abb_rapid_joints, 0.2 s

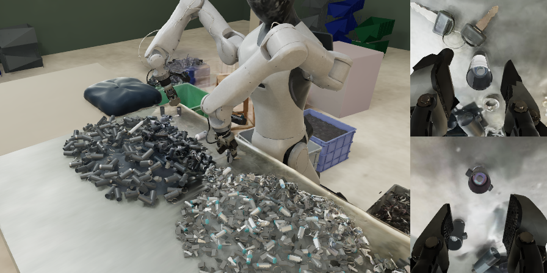R joints -93 45 56 -111 -127 -10 -58, 185 -470 85, -32 13 -94, 38 92 0, 50. L joints 142 93 -129 -95 76 -38 36, 274 17 48, -35 -4 -94, -10 99 0, 42. Camera 1087 793 761, -57 -65 -49, -75 66 0
T_ROB_R: MoveAbsJ [-93.0,45.4,56.4,-110.8,-126.7,-9.8,-58.2], vmax, fine, tool0;
T_ROB_R: g_MoveTo 50.2;
T_ROB_L: MoveAbsJ [141.8,92.5,-129.2,-95.2,75.8,-38.2,36.0], vmax, fine, tool0;
T_ROB_L: g_MoveTo 42.0;

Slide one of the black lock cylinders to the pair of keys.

T_ROB_R: MoveAbsJ [-93.8,45.8,57.4,-112.3,-130.4,-7.4,-57.5], vmax, fine, tool0;
T_ROB_R: g_MoveTo 50.5;
T_ROB_L: MoveAbsJ [135.0,92.3,-128.8,-97.7,74.4,-37.8,39.8], vmax, fine, tool0;
T_ROB_L: g_MoveTo 42.4;
